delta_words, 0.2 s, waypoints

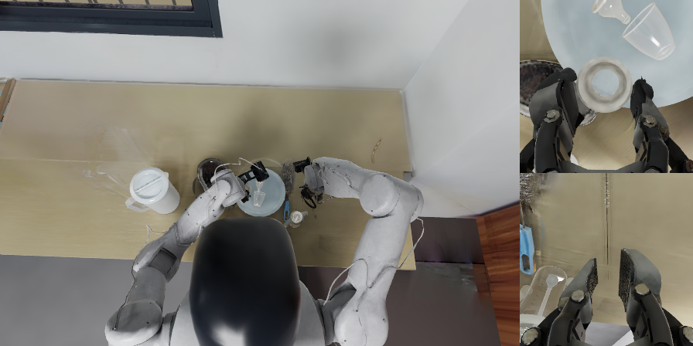R 200 1216 349, 0 100 0, 96 0 28, 20. L -68 1171 363, 15 95 28, 50 17 -85, 49. Camera 1273, 0 94 34, 100 0 0

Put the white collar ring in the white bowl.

R right 0 close 1 L right 15 down 32 near 11 tipnear 1 cw 6 tipleft 1 close 42
